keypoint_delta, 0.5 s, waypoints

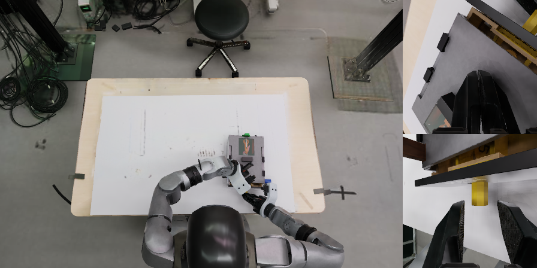R 178 1068 106, -58 63 52, 72 69 -3, 29. L 180 1034 178, 64 77 -1, -68 56 -46, 0. Camera 1115, 1 95 31, 100 -1 0

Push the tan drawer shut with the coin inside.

R515483486496499499503505498 L495485500499501498499501498
